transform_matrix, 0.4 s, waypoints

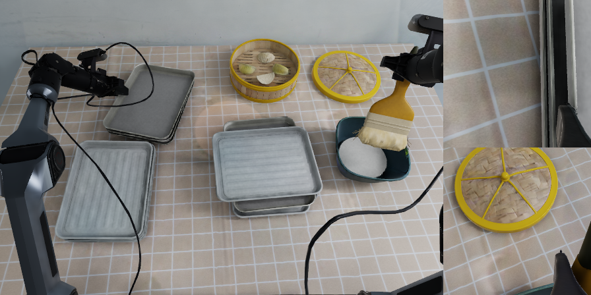R 465 -422 242, 62 -21 -76, -33 -94 0, 29. L 588 282 51, 39 -46 -80, -24 -89 40, 19. Camera -3 -2 727, 50 -1 -86, -2 -100 0
right matrix: 0.716 -0.329 0.616 0.465 -0.250 -0.944 -0.213 -0.422 0.652 -0.001 -0.758 0.242; gripper: 0.029
left matrix: 0.890 -0.236 0.391 0.588 -0.033 -0.887 -0.461 0.282 0.455 0.397 -0.797 0.051; gripper: 0.019

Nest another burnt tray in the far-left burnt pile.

right matrix: 0.716 -0.329 0.616 0.465 -0.250 -0.944 -0.214 -0.422 0.652 -0.001 -0.758 0.242; gripper: 0.000
left matrix: 0.888 -0.231 0.397 0.580 -0.034 -0.895 -0.445 0.294 0.458 0.382 -0.803 0.073; gripper: 0.020
